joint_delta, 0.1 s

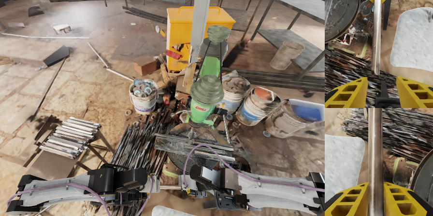R joints 75 64 31 -30 -8 -14, 42 -61 120, -2 48 -88, 100 2 -1, 18. L joints -80 36 35 -56 3 6, 25 129 183, 5 -54 -84, -100 -7 -1, 39. Camera -67 71 870, 62 1 -78, 3 -100 1

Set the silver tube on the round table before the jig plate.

R362447468464448398482 L507495518439510509501
